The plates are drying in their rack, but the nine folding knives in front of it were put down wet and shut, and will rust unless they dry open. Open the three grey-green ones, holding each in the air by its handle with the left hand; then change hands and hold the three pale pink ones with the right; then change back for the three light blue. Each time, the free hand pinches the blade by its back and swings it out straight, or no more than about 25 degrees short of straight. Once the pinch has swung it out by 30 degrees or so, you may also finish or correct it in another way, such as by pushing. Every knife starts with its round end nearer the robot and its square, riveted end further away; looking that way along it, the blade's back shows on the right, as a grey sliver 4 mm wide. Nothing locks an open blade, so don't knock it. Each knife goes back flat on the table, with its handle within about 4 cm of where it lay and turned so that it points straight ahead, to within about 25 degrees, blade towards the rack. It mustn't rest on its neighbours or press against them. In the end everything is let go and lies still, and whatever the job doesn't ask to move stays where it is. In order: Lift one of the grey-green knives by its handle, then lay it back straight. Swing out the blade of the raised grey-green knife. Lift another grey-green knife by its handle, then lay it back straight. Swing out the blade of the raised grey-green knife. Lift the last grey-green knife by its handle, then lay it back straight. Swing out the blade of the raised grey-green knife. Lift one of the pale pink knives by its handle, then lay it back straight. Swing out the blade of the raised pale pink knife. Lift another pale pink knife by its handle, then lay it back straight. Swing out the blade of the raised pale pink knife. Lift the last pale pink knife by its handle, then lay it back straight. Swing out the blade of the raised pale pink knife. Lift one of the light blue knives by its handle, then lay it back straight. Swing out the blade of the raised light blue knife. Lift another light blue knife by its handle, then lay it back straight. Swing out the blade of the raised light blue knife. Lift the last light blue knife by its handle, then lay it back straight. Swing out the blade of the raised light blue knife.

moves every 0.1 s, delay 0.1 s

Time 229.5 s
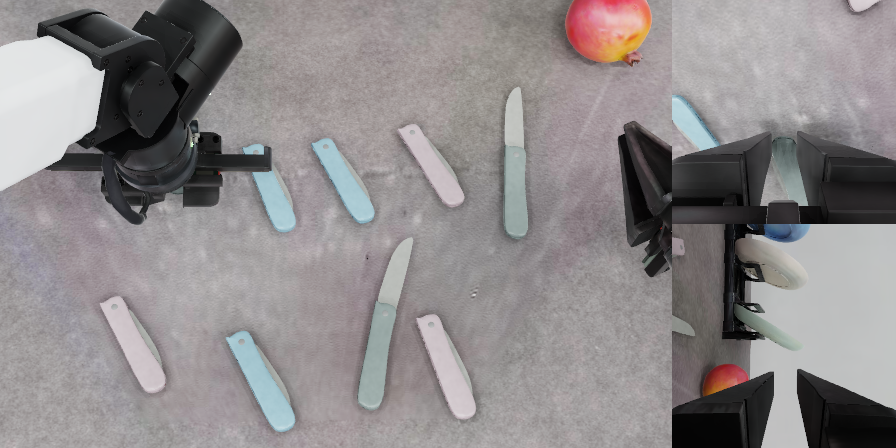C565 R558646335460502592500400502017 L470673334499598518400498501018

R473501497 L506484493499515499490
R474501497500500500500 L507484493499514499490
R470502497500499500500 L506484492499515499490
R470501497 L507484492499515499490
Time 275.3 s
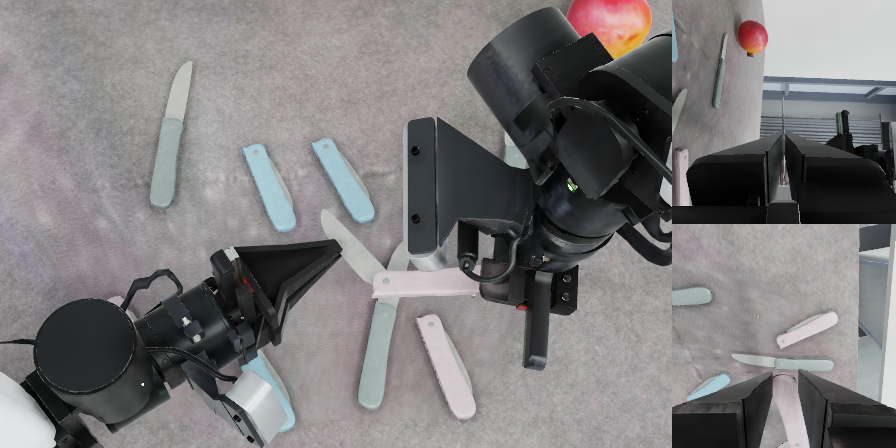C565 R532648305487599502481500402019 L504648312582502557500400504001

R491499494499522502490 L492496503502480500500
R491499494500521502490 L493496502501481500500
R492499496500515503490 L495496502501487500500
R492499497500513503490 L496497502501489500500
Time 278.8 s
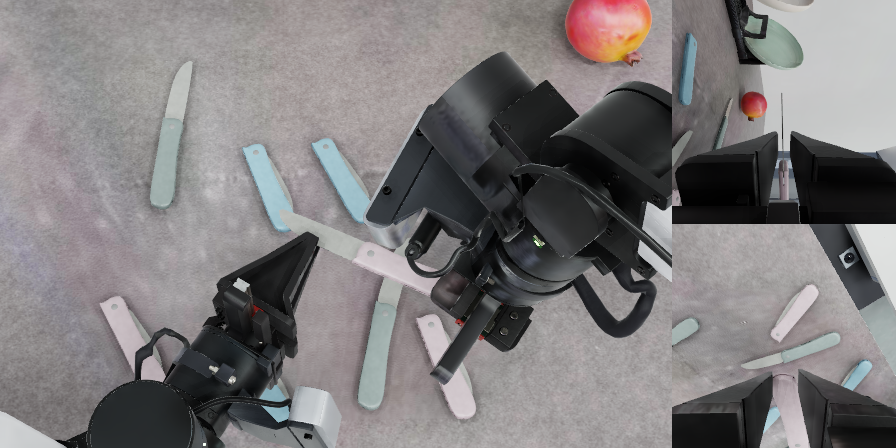C565 R528648301488599508442500418019 L500647313553501585500400502017

hold
hold
L499501501
L499501501
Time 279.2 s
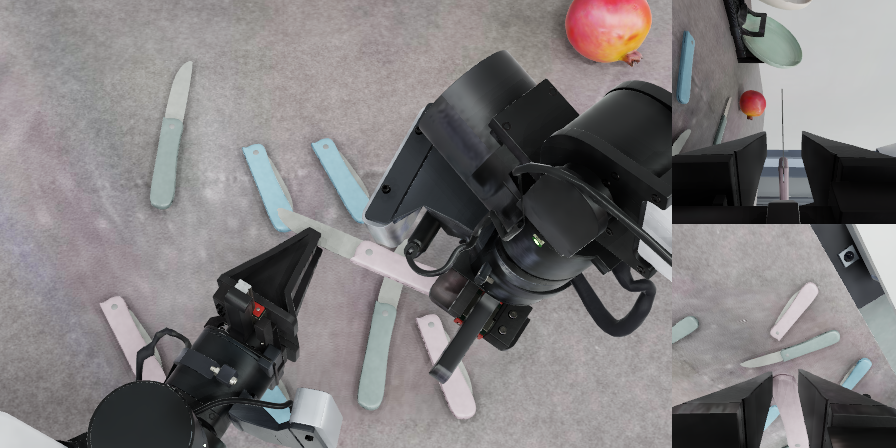C565 R527648301488599509442500418019 L500647313553501585500400501026

L496501496
L492501491
R500501503500504500490 L491500491499498499500
R500501507500508500490 L490499494500497498500
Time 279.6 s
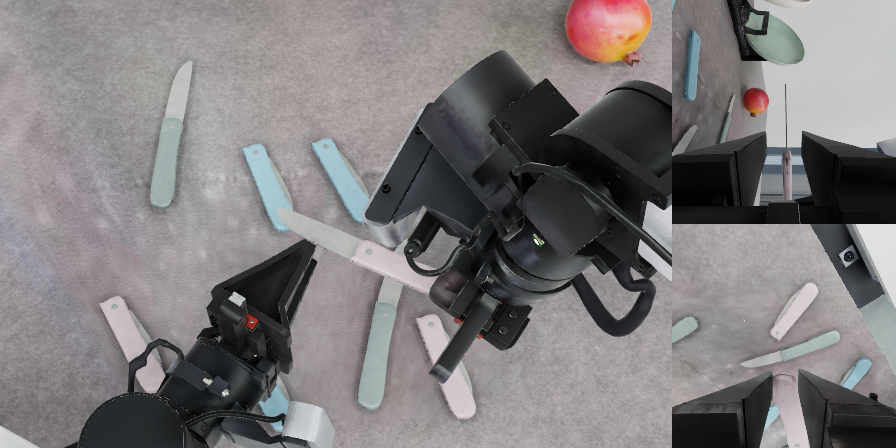C565 R527648301488599509442500419019 L499648311554502584501400502026

R500504514500514500490 L480499499500496498500
R500507519501519500490 L471498503500496499500
R500510522501519500490 L466497510500496499500
R499511523501518500490 L466497515500497499500
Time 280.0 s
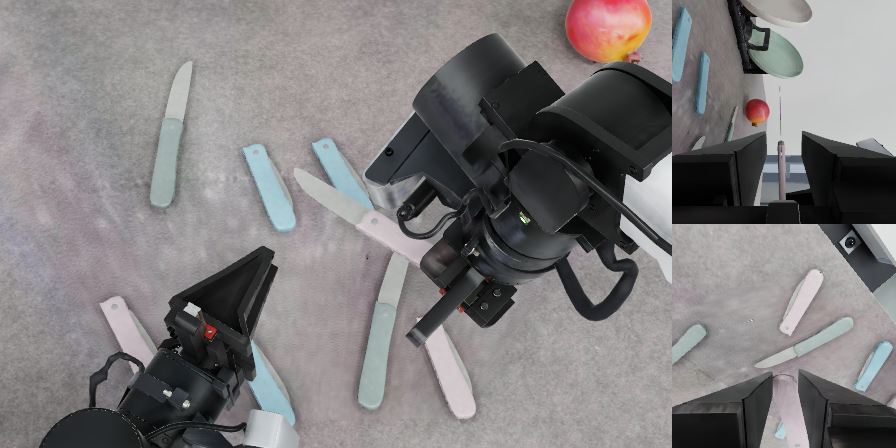C565 R527650306489599510428499431019 L490648310550502587501400502026

R500509519501514500490 L474498513
R500510517502514499490 L476498515500499499500
R500512518502515499490 L474498519
R500512517501514499490 L475498518500499499500
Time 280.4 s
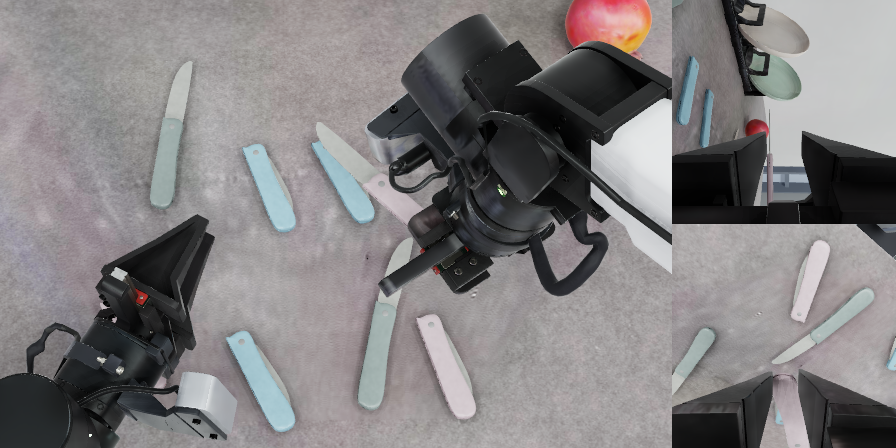C565 R526654313491599512416499446019 L478647317547502588501400502026

R501511517501513500490 L476499518
R501512517501513500490 L474499521499499499500
R501513517502514499490 L473500522
R501513516502514499490 L471502518499499500500
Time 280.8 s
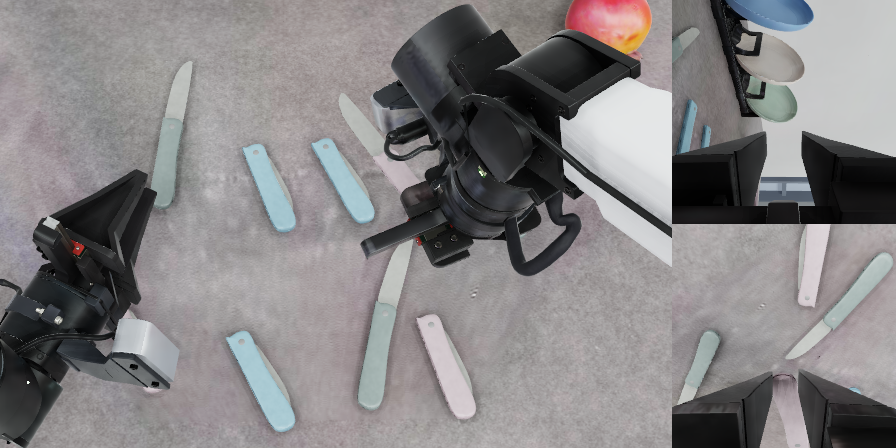C565 R526659318493599513408498461019 L467645325545501589500400501026

R501513516501514499490 L469502514
R501514516501514499490 L467501512499499500500
R501509511501509499490 L480501507
R501509511502510499490 L479502506
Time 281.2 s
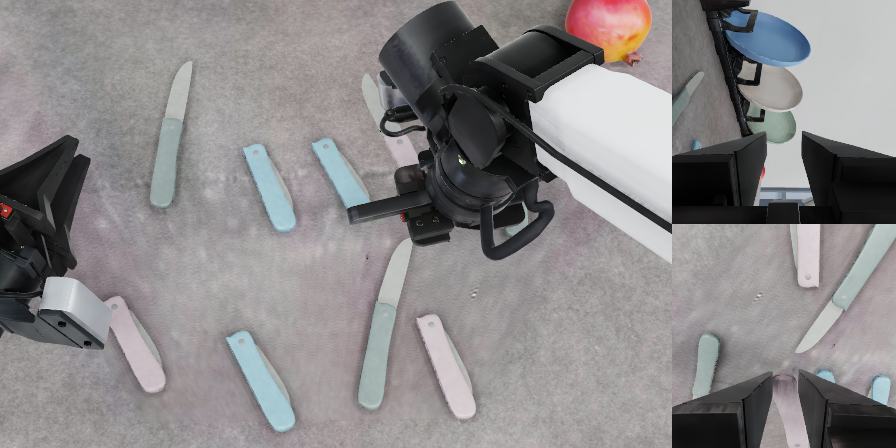C565 R525664323495599514403499476019 L455645331543501590500400501026

R502512514502513498490 L471502508499499500500
R502515515501514498490 L468501509
R502514515501515498490 L469501509498499499500
R502513514501516499490 L468502510
